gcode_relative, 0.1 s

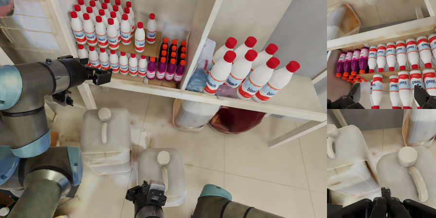R 67 -21 517, 51 19 -84, 11 -98 -15, 0. L 356 239 712, 80 -16 -57, 18 98 -3, 88. Camera -6 -8 1201, 49 0 -87, 25 -96 14

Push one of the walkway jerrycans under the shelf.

T1 G91 G1 X-20.3 Y-10.6 Z-16.9 A-4.2 B-1.2 C6.0 S0.2
T2 G91 G1 X-0.2 Y0.2 Z0.4
